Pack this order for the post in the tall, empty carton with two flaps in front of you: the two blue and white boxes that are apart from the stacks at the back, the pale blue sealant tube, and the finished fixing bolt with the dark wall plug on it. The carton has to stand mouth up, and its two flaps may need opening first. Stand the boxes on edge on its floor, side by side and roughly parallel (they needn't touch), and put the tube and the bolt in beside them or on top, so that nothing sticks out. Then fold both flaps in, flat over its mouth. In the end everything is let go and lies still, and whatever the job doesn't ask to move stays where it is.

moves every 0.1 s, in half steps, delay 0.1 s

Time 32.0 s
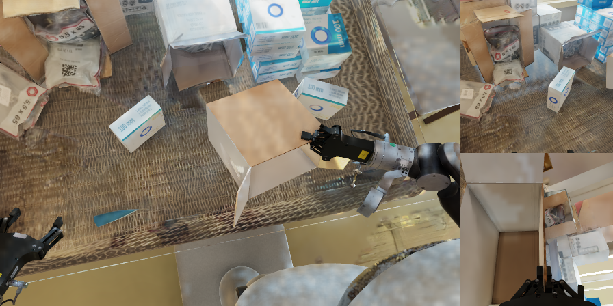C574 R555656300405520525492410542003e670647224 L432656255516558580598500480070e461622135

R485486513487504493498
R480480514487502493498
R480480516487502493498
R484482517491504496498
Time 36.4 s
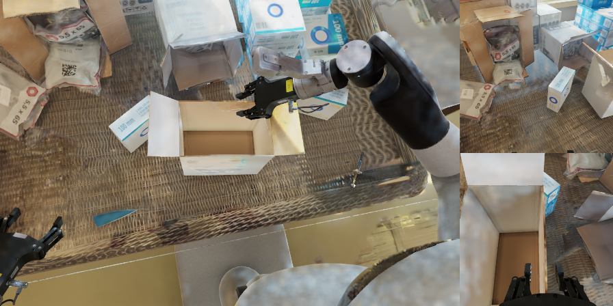C574 R525666319429571498497500600035e634642278 L432656255516558580598500480070e461622135

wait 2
R510492500500500500509
R516484500500500500509
R520476501500500500507
R520476501
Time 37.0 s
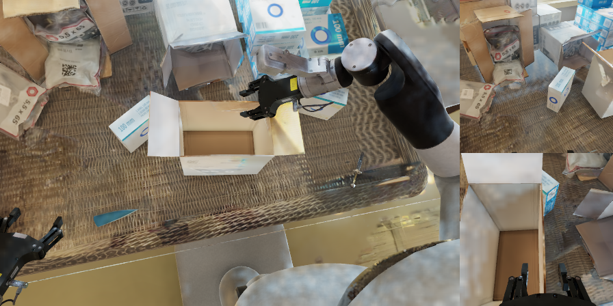C574 R527664319430571497497501600044e636641278 L432656255516558580598500480070e461622135

R520476503502500500510
R520476501502500500510
R520476501500500500507e523470499
R520478501e523468499
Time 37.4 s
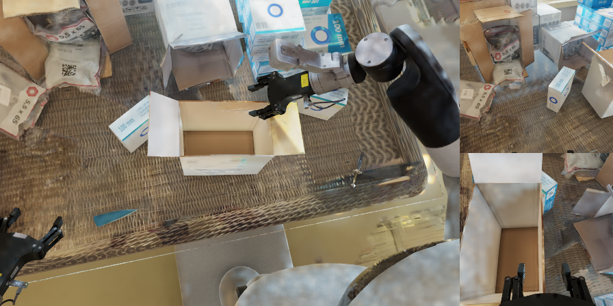C574 R531659319429570497497501600053e639639277 L432656255516558580598500480070e461622135

R521480505502502499509
R520478501502500500509
R521478499500500500507
R520476501
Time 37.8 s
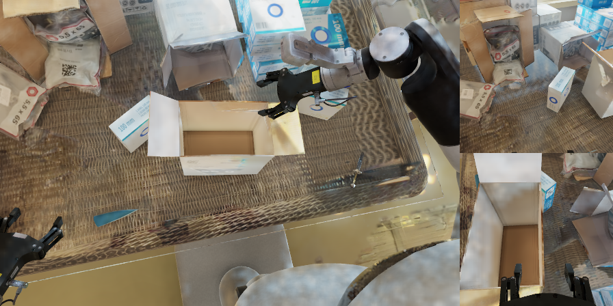C574 R536655319429571498497501600062e643634277 L432656255516558580598500480070e461622135

R510486500e513478499
R502494500e508482500
hold
hold
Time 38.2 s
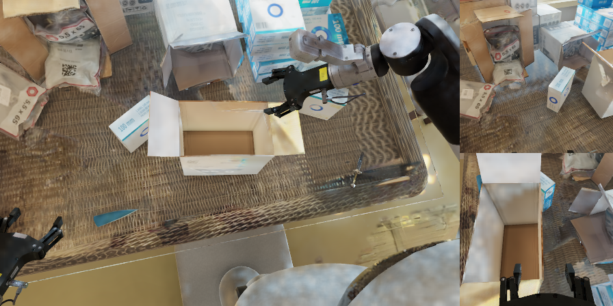C574 R537653319429571498497501600062e644631277 L432656255516558580598500480070e461622135

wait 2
R504498509499500498500e497488505
R512490536494502490500e485460519
R525476568492508482500e472428530
R536454589493514480500e465406533
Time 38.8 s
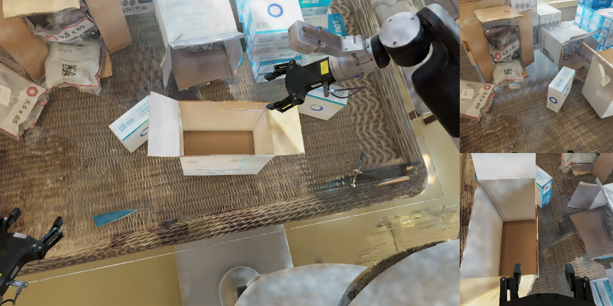C574 R541652328436576496501506600062e641623280 L432656255516558580598500480070e461622135

R542442588496518481500e470406524
R534448564501514488500e481432512
R514472528501506494500e491468504
R502494507
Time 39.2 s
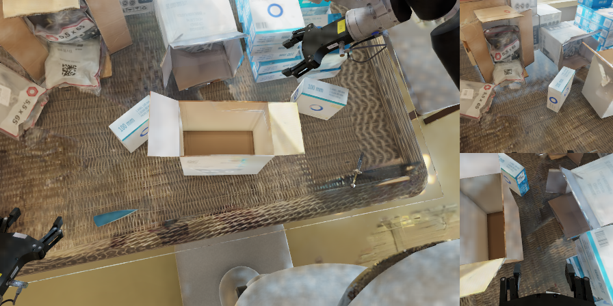C574 R546644338441581500509507599062e638612283 L432656255516558580598500480070e461622135

hold
hold
hold
R520522503499502494500e507500496
R573574511502510474500e526500486
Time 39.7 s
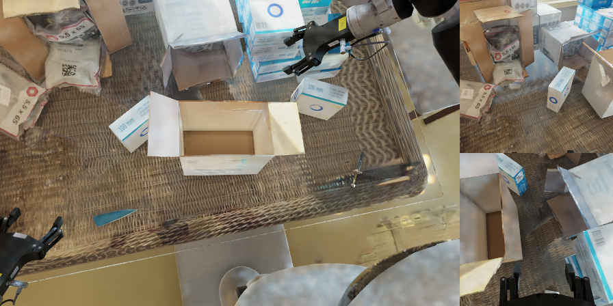C574 R547646339442582500509507599062e639611282 L432656255516558580598500480070e461622135

R634628514503516453500e545498474
R672650504499518446500e555498468
R669634491497514452500e551498467
R621588486498510467500e537500476
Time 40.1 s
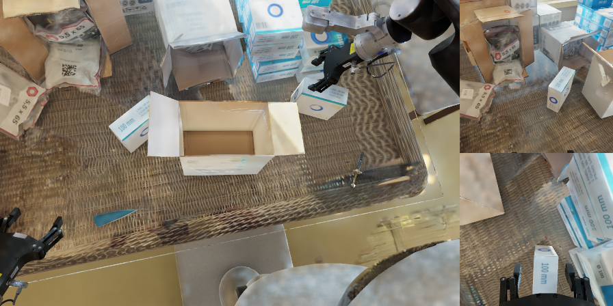C574 R578673340474596505521501598062e646611278 L432656255516558580598500480070e461622135

R552536490499504485500e515500489
R509506498
hold
hold
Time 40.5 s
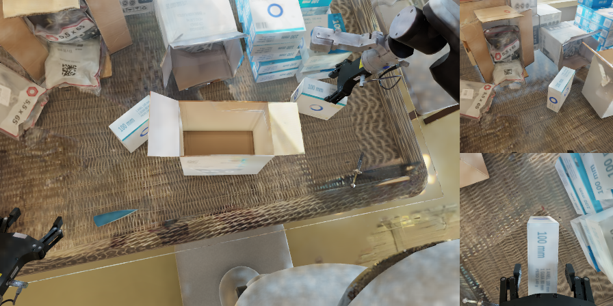C574 R584677339480598505523500597062e649611276 L432656255516558580598500480070e461622135

hold
R498512500
R498524500
R497532497
R497524497e498490501
R495522497e495486503
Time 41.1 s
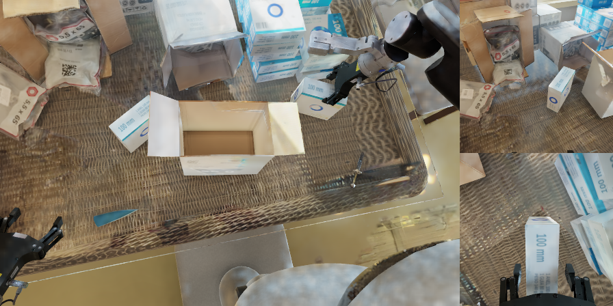C574 R583682338479598505523500597062e649612276 L432656255516558580598500480070e461622135

R501518502
R498520500
R499518498
R498516500
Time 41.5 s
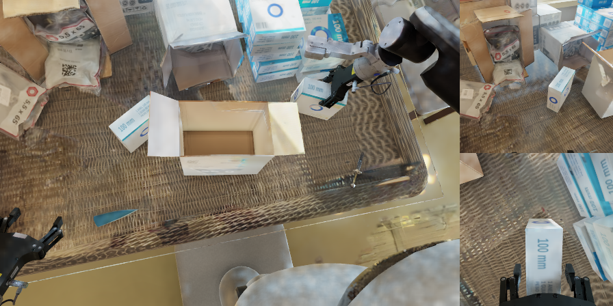C574 R584685339480598505523499597062e648611276 L432656255516558580598500480070e461622135

R498514500e495492503
R498510500498500501471e495490503
R501500502500498500471
R500498502500500500479
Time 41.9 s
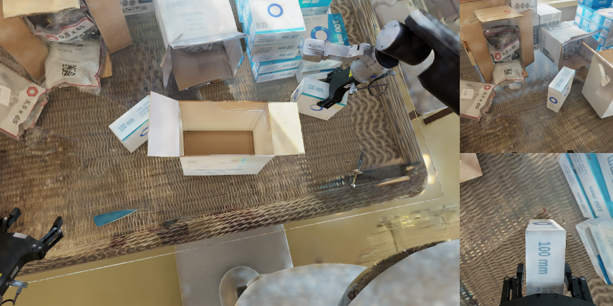C574 R583687339480598505523500597045e648611277 L432656255516558580598500480070e461622135

R498500500500500500489
R498500500500500500488
R498500500500500500488
R498488500
R500476500
R500472500
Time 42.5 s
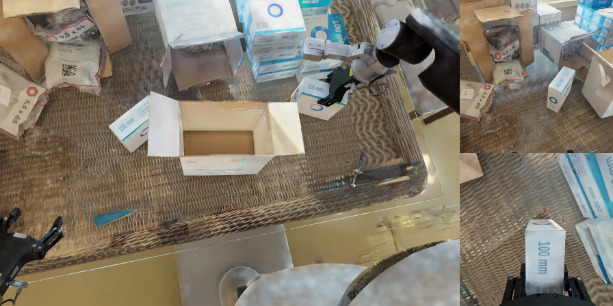C574 R583685339480598504523501597045e648610277 L432656255516558580598500480070e461622135

R500472500
R502472500
R501474502e499472498
R501486502e498478500
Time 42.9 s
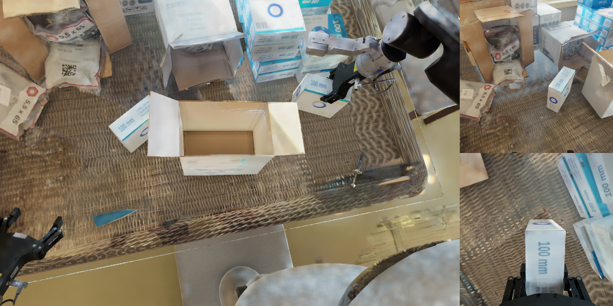C574 R583681338479598504523501597045e648607276 L432656255516558580598500480070e461622135

R501492504
hold
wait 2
R464466506505494505490e488486505
R377380507512480519490e457450518
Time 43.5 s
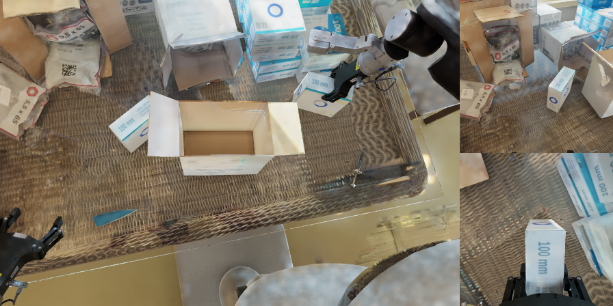C574 R581678339479598505522500598045e645602277 L432656255516558580598500480070e461622135

R284278491519464533490e423406523
R346332490515474524490e443428513
R347322459518470521490e438418500
R333310423515466522490e429406489
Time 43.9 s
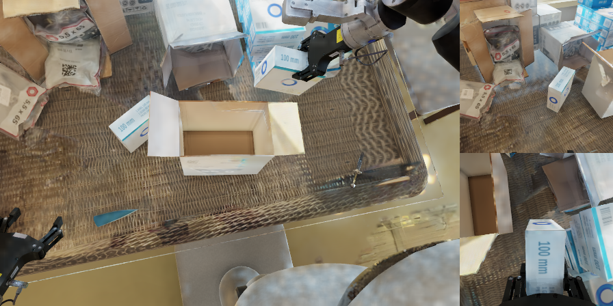C574 R543638332457590507500493600045e633587279 L432656255516558580598500480070e461622135

R347324416518466519490e434412484
R439424463511486507490e472460489
R489484495
hold
